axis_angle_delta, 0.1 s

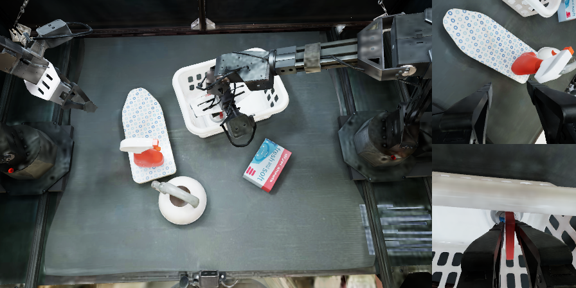R 100 -36 69, 7 3 -100, -41 91 0, 10. L 56 254 214, 0 -53 -85, -64 -65 40, 43. Camera -250 -13 773, 34 -2 -94, -4 -100 1

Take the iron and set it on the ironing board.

right position: -0.2 -0.2 2.9; rotation: -0.81 0.59 0.02 0.8; gripper: 0.0
left position: 2.9 -4.3 4.0; rotation: 0.19 0.67 0.72 27.8; gripper: 4.2
